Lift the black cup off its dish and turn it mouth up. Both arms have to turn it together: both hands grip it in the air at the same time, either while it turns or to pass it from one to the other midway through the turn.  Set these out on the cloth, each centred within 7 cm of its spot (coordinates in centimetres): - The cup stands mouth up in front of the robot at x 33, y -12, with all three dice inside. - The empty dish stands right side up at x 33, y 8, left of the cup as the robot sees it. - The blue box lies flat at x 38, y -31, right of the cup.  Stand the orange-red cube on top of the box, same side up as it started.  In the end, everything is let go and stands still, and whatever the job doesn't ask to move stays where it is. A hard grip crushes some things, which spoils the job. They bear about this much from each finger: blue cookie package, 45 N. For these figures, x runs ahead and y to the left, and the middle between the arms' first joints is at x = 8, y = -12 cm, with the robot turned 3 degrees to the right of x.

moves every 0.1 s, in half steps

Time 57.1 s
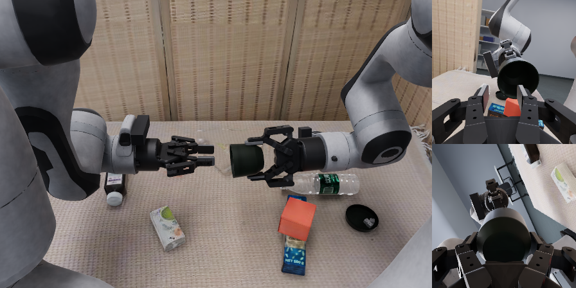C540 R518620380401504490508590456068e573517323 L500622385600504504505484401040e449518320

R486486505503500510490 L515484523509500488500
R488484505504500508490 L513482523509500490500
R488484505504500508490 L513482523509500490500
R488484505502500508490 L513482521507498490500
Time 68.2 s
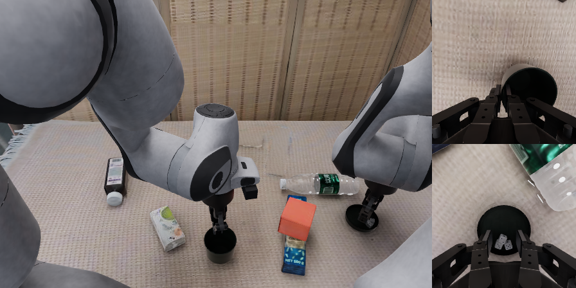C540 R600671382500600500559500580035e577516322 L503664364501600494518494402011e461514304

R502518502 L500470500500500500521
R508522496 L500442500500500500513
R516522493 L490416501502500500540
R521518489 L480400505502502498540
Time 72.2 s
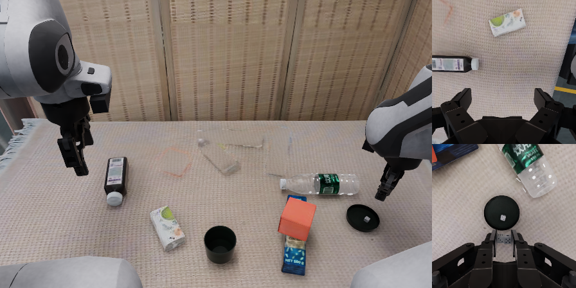C540 R603649381500600501558500581020e586513292 L435612370500600499519499402084e453519255

R495470486
R495472488
R497472488
R497474490
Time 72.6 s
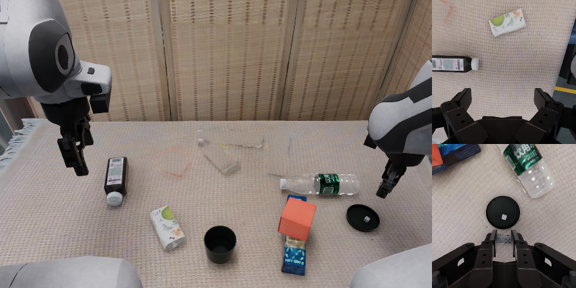C540 R603646380499600501558500581020e587513288 L435612370500600499519499402084e453519255

R499480490
R499486490e509504476
R501490490
R501492490
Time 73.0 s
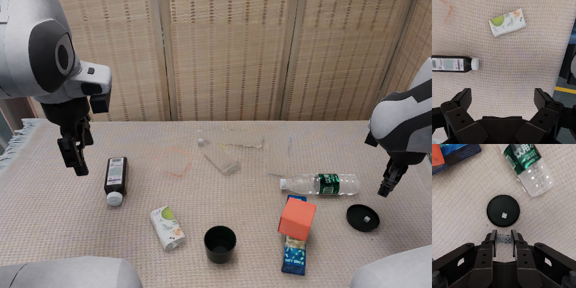C540 R603645380500600501558499581020e587513285 L435612370500600499519499402084e453519255

R496494494
R494496496
R494498498
R496502500
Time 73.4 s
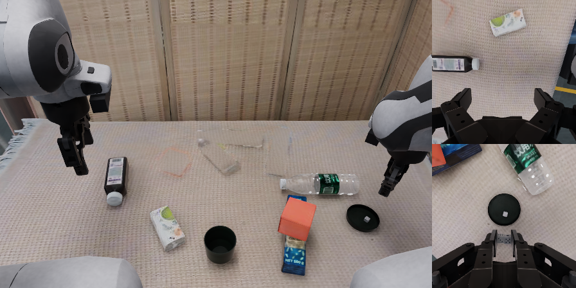C540 R603644379500600500559500580020e587514284 L435612370500600500519500402084e453519255

R496502500
R498504500
hold
hold
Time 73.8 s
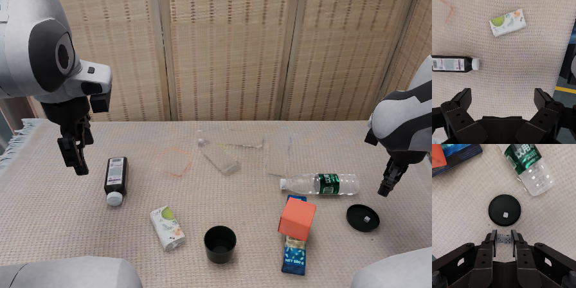C540 R603644379500600500559500580020e588514284 L435612370500600500519500402084e453519255

hold
R472502492
R443500485
R419498482
R403494477
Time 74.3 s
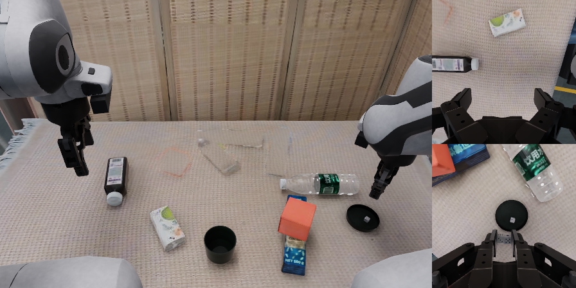C540 R595645378500600499559500581020e588514282 L435612370500600499519499402084e453519255

R401492475
R401490473
R427490480
R425490480
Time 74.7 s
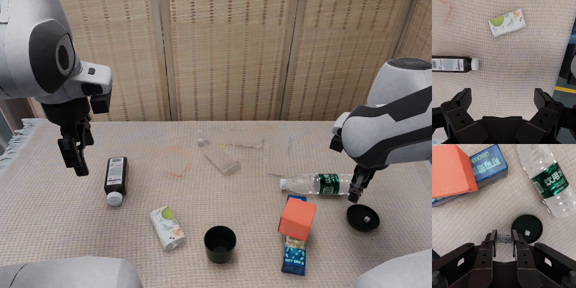C540 R583644375501600500559499581020e588515278 L436612370500600499518499402084e453519255

R421492478
R407492475
R425494478
R421494478
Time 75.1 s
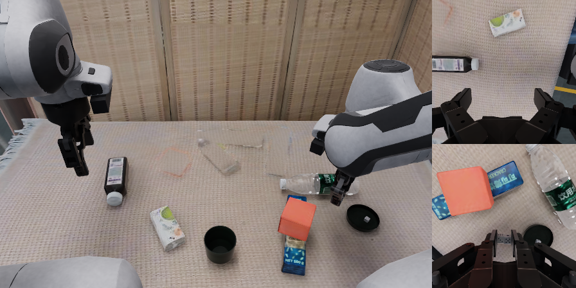C540 R572644372502600500558499581020e588515275 L436612370500600499519499402084e453519255

R417494477
R405492475e512504495
R425494480e512504497
R421494478
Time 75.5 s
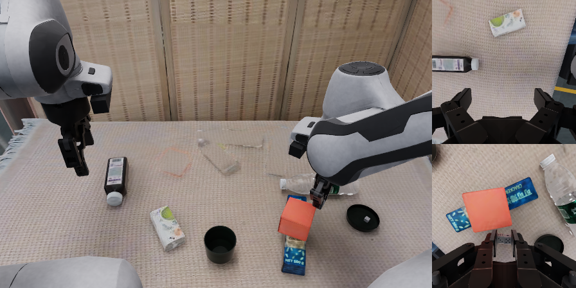C540 R560643370502600501558498581020e590516275 L436612370500600499519499402084e453519255

R419494476498504504490
R407494473
R425494478
R423494478
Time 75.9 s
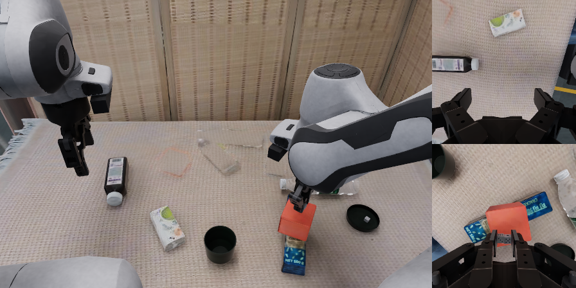C540 R549643366501600501559499581020e591516276 L436612370500600499519499402084e453519255

R419496480
R407496477
R425496484
R421498488
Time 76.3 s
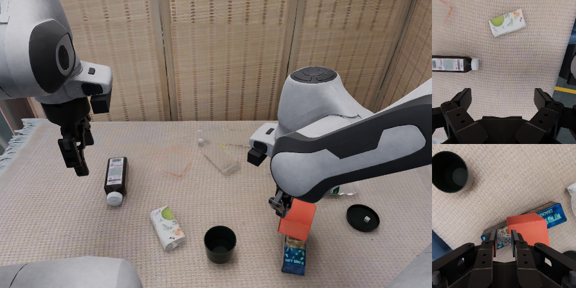C540 R538642362501600501559499581020e590515278 L436612370500600499519499402084e453519255

R414498489
R401498487
R418500492
R414504491
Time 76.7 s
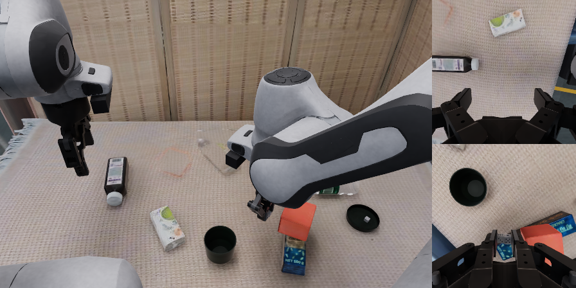C540 R528641360501600501559499581020e588514281 L436612370500600499519499402084e453519255

R410506491
R396506488
R414506491
R414526491
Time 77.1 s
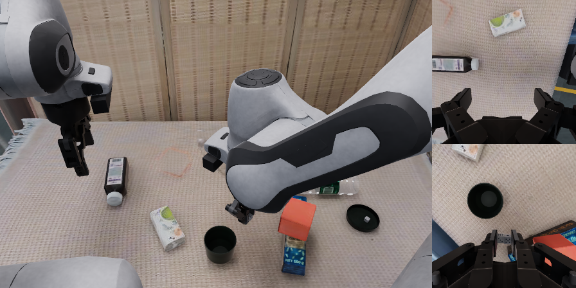C540 R517641357501600501559498581020e584513285 L436612370500600499519499402084e453519255

R416546491
R412560491
R428578492
R446586497
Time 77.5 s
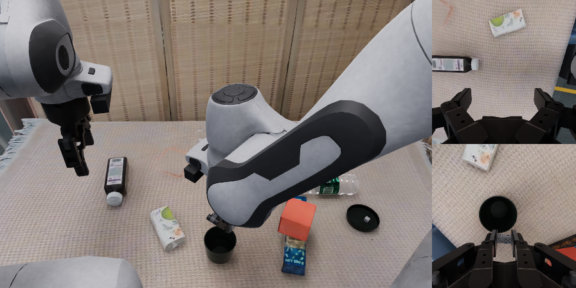C540 R509647355501600502559498581020e576512292 L436612370500600499519499402084e453519255

R464586502
R472576504
R476562505
R476550505
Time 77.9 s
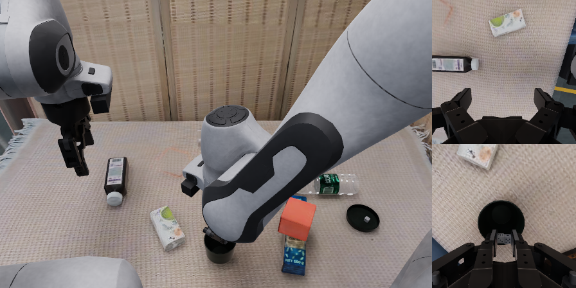C540 R507657355501600501559499581020e568512300 L436612370500600499519499402084e453519255

R478542505
R478536505
R480534505
R480532505
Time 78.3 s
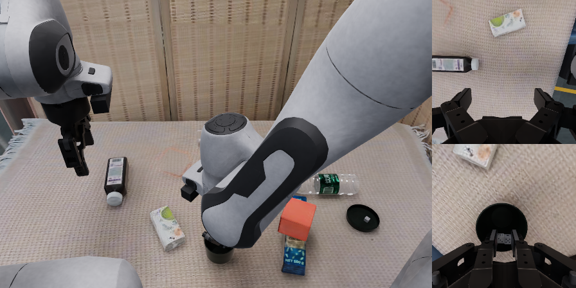C540 R507660355501600500559499581020e564513304 L436612370500600499519499402084e453519255

R482532505
R482530505
R484524503
R484520505
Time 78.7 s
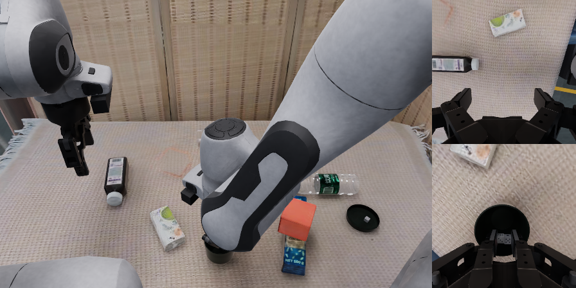C540 R507663355501600500559499581020e562513306 L436612370500600500519500402084e453519255

R484514505
R484512505
R484510505
R484512505
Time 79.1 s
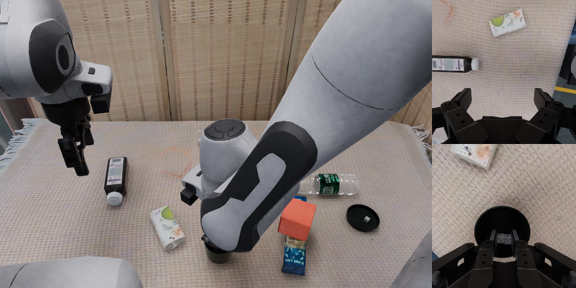C540 R506663355501600500559499581020e561514306 L436612370500600500519500402084e453519255

R486512503
R490510503
R496506502
hold
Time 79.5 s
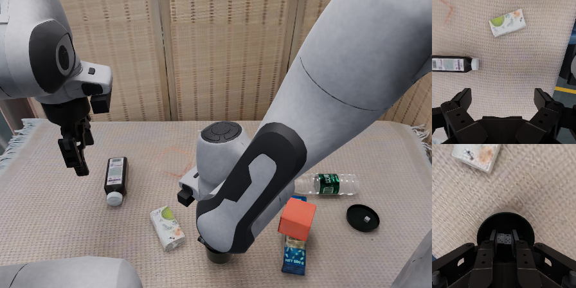C540 R504665355500600500560500580020e559514308 L436612370500600500519500402084e453519255

hold
R504496502
R502496500
R502496500
R502496498
R502496498
R502496498
R502496498
R502496500
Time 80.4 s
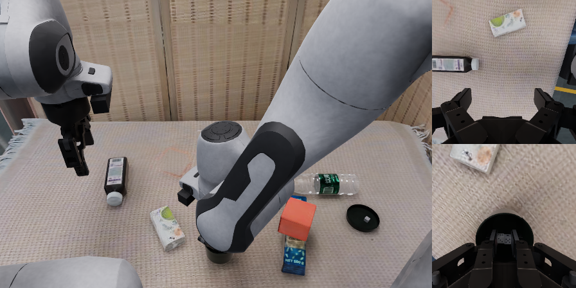C540 R504665356500600500560500580020e558514308 L436612370500600500519500402084e453519255

R502496498500498500514
R502496498500498500507
R504498498500500500507
R504500498
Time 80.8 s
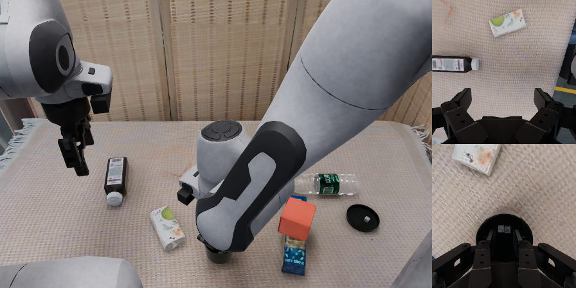C540 R504664356500600500560500580027e559514308 L436612370500600500519500402084e453519255

R504500496
R504502496
R504500498
hold
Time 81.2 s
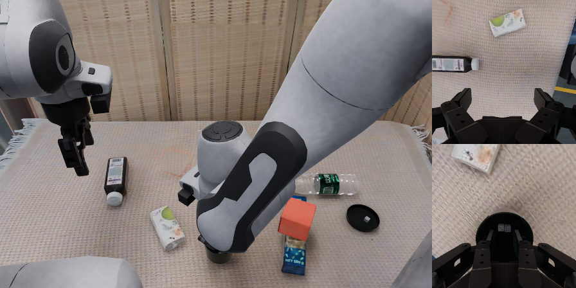C540 R504665356500600500560500580027e559514307 L436612370500600500519500402084e453519255

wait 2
R500468500
R500436500
R512394503
R522362507500502500500
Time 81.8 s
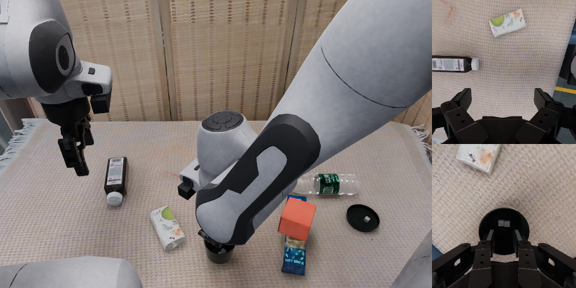C540 R505657355501600499560500580027e565513302 L436612370500600500519500402084e453519255

R547378515502504502500
R569406520
R589438523502506502500
R573470514
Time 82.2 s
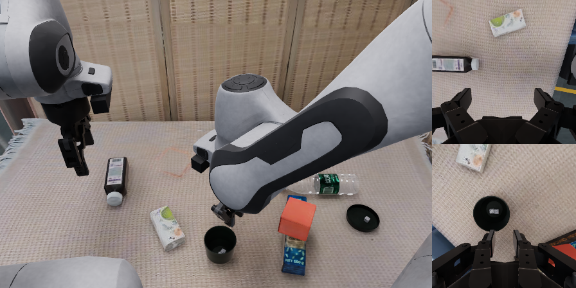C540 R513643359499600500563501578027e579512289 L436612370500600500519500402084e453519255

R577488514
R581496516500502498500
R595500523
R579500520502502496500
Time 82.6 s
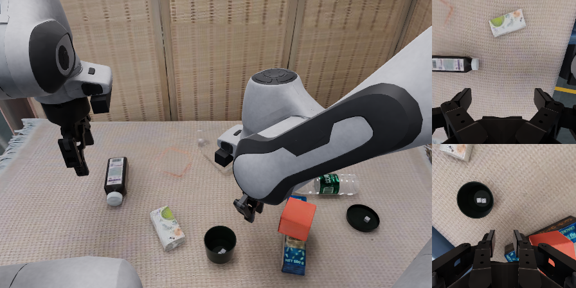C540 R524643361498600499564502577027e584513284 L436612370500600500519500402084e453519255

R581498522
R585496523502502496500
R595496525502504496500
R579494522
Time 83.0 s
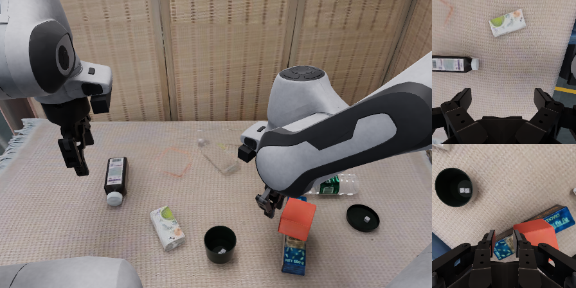C540 R535643364498600499566502575027e587514281 L436612370500600500519500402084e453519255

R581494522
R585494523502502496500
R597496525
R579496520
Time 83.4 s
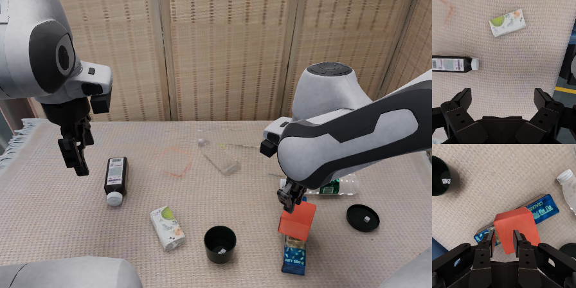C540 R547642367498600499568502574027e588515278 L436612370500600500519500402084e453519255

R583496521502502496500
R585496523500504496500
R597498525
R581498520
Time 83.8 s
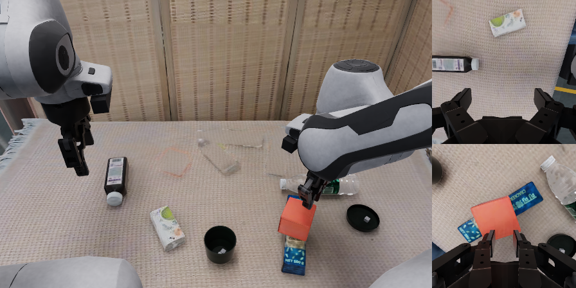C540 R558643369498600499569502572027e589515276 L436612370500600500519500402084e453519255

R583496523500502496500
R587496527500504496500
R598494531500504494500
R585494529500502494500
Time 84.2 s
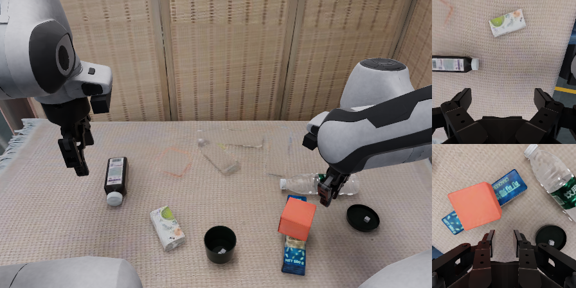C540 R568643372497600500571502570027e589516275 L436612370500600500519500402084e453519255

R588494531500502494500
R592496533500502494500
R606498536498504494500
R590500531498504492500
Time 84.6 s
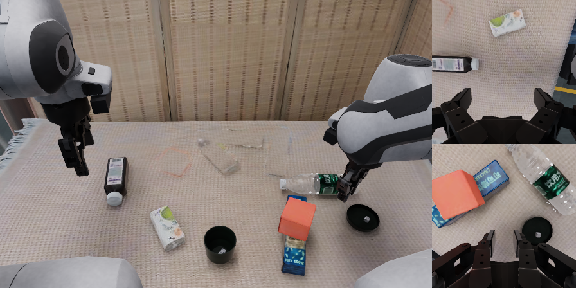C540 R579642374496600501573502569027e589516274 L436612370500600500519500402084e453519255

R594506533496504492500
R598512533496502492500e503488556
R608514538496504492500e504488566
R592514533496502492500
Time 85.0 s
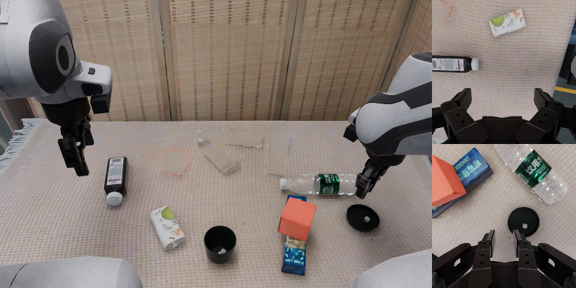C540 R590642377496600500574503567027e589515278 L436612370500600500519500402084e453519255

R578536534498502492500
R566560532499502490500
R564582532499502490500
R553598525497500490500
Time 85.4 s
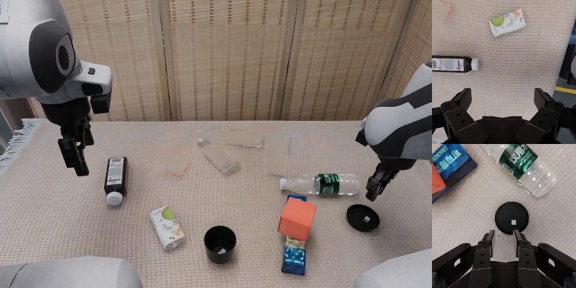C540 R598649379496600501576502565027e589514287 L436612370500600500519500402084e453519255

R539598522496500492500
R529592520496498492500
R523580519496498492500
R523562517497498490500
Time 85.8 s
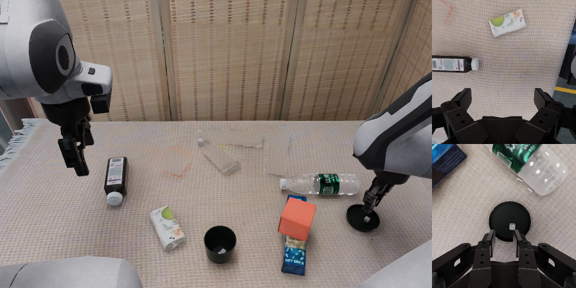C540 R599660379496600500576503565027e585513303 L436612370500600500519500402084e453519255

R523550517499498490500
R525540519499498490500
R523534521500498492500
R523530519500498492500
